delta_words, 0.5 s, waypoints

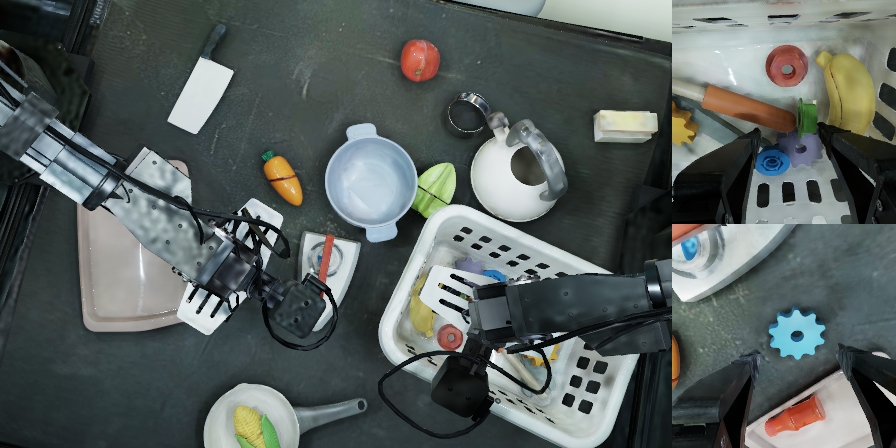R -112 707 57, 1 100 0, -53 0 -85, 60. L 177 710 11, 0 100 0, -91 0 42, 45. Camera 753, 1 99 16, 100 -1 0

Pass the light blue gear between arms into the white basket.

R left 3 down 16 tipaway 1 tipleft 1 open 1 L tipaway 0 open 1
